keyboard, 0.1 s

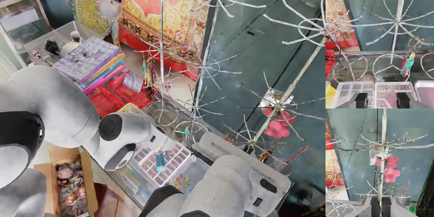R 207 479 249, 56 44 70, 79 -1 -62, 2. L -9 679 447, 44 75 49, 73 1 -68, 33. Camera 888, 0 78 62, 100 0 0

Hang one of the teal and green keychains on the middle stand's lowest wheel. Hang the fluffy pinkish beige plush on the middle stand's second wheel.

R> a7 r1 w4 x2 L> a11 r7 w5 e1 z2
